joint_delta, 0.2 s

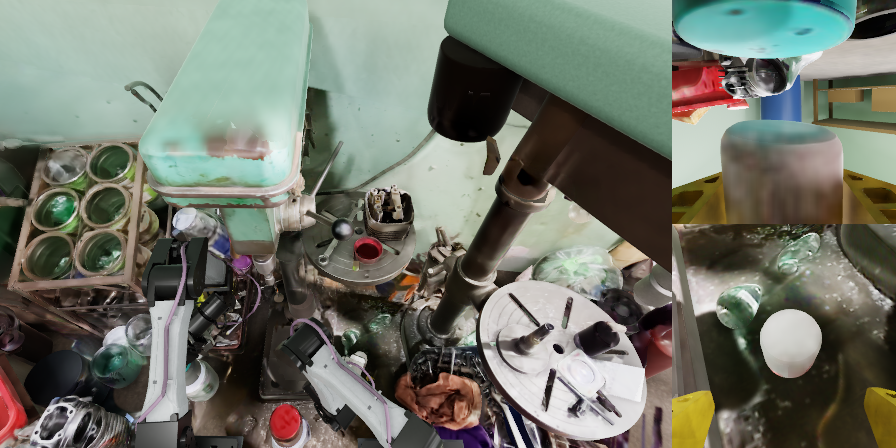R joints 49 181 50 61 49 61, 244 -126 96, 72 -32 -62, -38 -93 4, 84. L joints 4 154 83 -79 -45 23, 220 353 306, -66 67 -36, -72 -70 1, 51. Camera -58 -57 1175, 63 -1 -77, 1 -100 2

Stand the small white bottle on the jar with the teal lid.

R430538539570453406499 L506539532513496503459
